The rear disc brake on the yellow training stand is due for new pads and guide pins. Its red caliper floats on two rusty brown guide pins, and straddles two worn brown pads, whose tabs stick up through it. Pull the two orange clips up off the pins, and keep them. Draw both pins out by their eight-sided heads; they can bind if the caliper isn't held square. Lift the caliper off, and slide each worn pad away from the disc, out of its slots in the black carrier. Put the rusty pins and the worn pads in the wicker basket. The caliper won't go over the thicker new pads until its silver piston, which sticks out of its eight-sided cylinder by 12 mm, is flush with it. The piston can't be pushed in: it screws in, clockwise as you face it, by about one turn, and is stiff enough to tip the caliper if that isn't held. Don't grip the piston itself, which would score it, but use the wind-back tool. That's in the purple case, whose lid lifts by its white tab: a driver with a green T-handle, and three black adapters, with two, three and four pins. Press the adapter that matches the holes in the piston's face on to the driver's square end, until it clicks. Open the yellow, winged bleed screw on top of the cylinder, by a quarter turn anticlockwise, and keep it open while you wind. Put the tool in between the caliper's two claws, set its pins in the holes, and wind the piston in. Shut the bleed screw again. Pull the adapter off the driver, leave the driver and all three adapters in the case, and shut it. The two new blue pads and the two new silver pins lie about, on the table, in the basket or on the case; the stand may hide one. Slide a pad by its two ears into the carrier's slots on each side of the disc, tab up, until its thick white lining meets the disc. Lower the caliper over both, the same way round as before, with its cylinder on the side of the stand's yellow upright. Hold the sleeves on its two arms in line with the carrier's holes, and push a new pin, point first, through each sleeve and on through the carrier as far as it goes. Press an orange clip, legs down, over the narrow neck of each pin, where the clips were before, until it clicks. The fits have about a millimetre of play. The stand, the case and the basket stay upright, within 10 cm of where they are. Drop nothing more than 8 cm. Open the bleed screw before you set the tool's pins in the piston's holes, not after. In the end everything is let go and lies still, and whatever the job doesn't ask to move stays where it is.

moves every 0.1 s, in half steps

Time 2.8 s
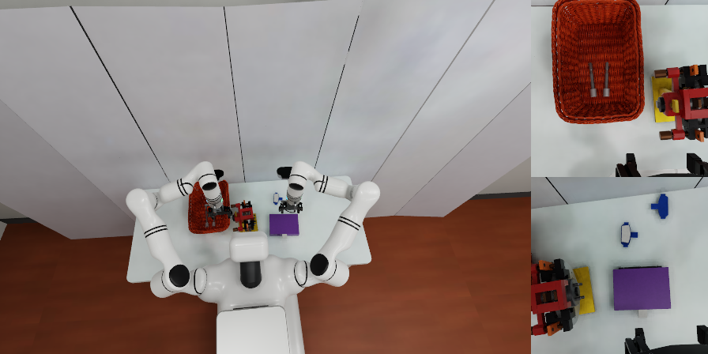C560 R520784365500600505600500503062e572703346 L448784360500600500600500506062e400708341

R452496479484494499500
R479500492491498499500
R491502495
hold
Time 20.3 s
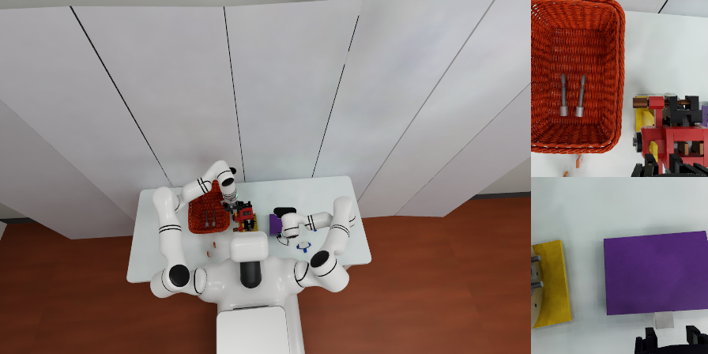C560 R520843356500598521600500500039e570746346 L461802373503600501599497514020e413724348

hold
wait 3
R501516503 L500514500
R501532506 L502528501
R502540504500498500500 L502538497
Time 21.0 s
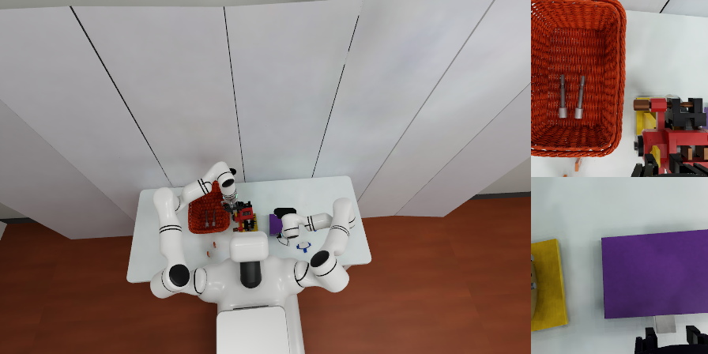C560 R520847357500598521600500500039e570748345 L461806374503600501599497514020e413725348

R500540504 L503540495
R500534504e501536479 L502534497
R497528505e501536479 L502530497
R498518499498502499481 L503516499500500500480
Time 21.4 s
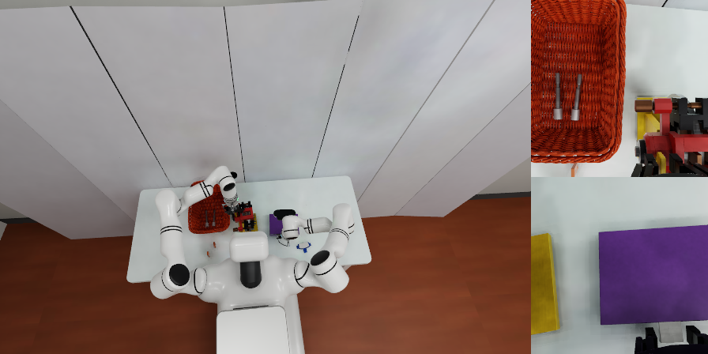C560 R520853358500598521600499501035e570754342 L461812374503600501599497514016e413729348

R498506499498500499481 L501506498500500500480
R497500501500500500488 L501500498500500500490
hold
hold
hold
R499498502500500500506
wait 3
